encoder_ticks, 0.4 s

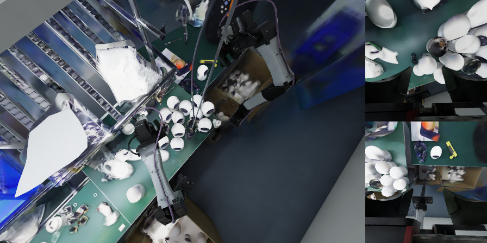R joints -12 85 111 -86 -6 -11, 278 -390 432, 49 0 -87, 1 -100 0, 87. L joints -26 93 85 -53 1 -9, 327 169 300, 42 -24 -88, -33 -94 10, 87. Camera 133 155 1114, 15 -18 -97, -77 -64 0
1916,3020,3307,1064,1984,1924,87,1748,3101,3011,1441,2062,1946,87

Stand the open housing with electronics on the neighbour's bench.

1916,3020,3307,1064,1984,1924,87,1692,3171,3024,1517,2057,1918,87
